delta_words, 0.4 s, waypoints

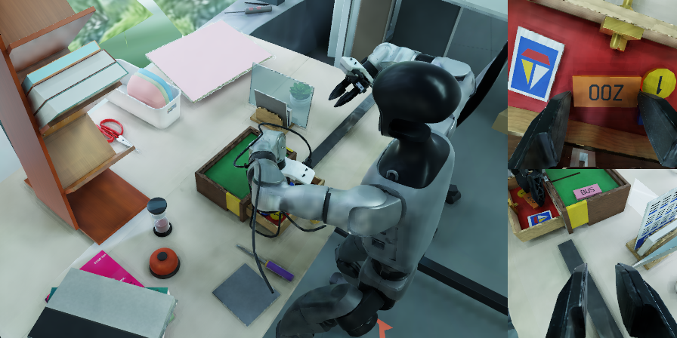R 215 863 973, -74 58 -34, -41 1 91, 24. L 72 969 740, 17 98 -11, -41 -3 -91, 55. Camera 1012, 0 76 65, 100 0 0

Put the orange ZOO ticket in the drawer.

R right 0 open 1 L left 1 down 5 away 6 tipaway 1 close 42
